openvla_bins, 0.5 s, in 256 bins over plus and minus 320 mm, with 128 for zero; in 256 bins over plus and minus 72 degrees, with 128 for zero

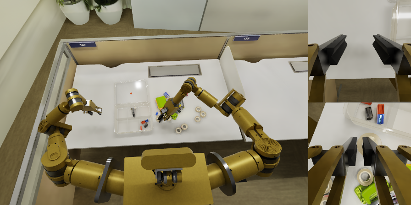R 45 131 1261, -40 58 71, -40 -81 43, 10. L -422 80 1219, 1 34 94, 100 -5 1, 50. Camera 1266, -1 -47 -89

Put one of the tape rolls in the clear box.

125 124 123 128 129 130 0 128 128 128 128 128 128 144
